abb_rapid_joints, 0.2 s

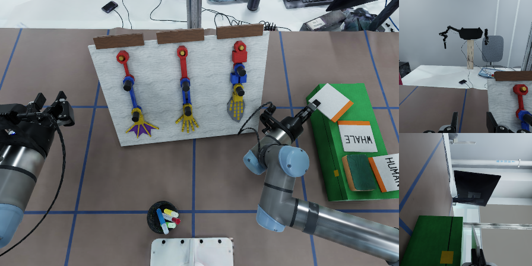R joints 23 -62 88 -141 35 60, 545 -426 130, 66 -76 0, 2 2 100, 5. L joints -16 -88 -135 -99 -32 -82, 462 326 331, 92 10 -37, 11 -99 0, 44. Camera 199 -14 797, 34 -2 -94, -1 -100 2
T_ROB_R: MoveAbsJ [23.2,-61.9,88.1,-141.0,35.3,60.2], vmax, fine, tool0;
T_ROB_R: g_MoveTo 4.7;
T_ROB_L: MoveAbsJ [-15.8,-87.9,-135.5,-98.6,-32.2,-82.1], vmax, fine, tool0;
T_ROB_L: g_MoveTo 43.7;

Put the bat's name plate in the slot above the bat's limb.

T_ROB_R: MoveAbsJ [23.0,-64.7,96.6,-145.5,24.5,46.6], vmax, fine, tool0;
T_ROB_R: g_MoveTo 0.0;
T_ROB_L: g_MoveTo 43.9;
